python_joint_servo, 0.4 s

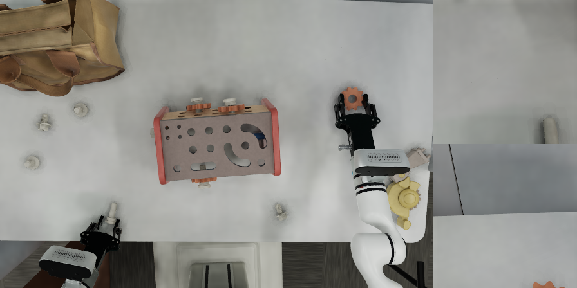R joints 4 118 -94 -67 -163 -12 -181, 481 -306 41, 84 -1 -55, -1 -100 0, 48. L joints 11 -77 151 115 7 -43 -62, 183 269 18, 41 -9 -91, -23 -97 -1, 34. Camera 489 4 858, -13 0 -99, 0 -100 0
right.servo_j([0.069, 2.062, -1.637, -1.170, -2.847, -0.212, -3.151])
right.gripper.move(0.048)
left.servo_j([0.190, -1.352, 2.641, 2.003, 0.117, -0.749, -1.077])
left.gripper.move(0.034)

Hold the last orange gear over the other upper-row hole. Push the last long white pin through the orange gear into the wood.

right.gripper.move(0.040)
left.servo_j([0.190, -1.350, 2.641, 2.001, 0.115, -0.738, -1.081])
left.gripper.move(0.025)
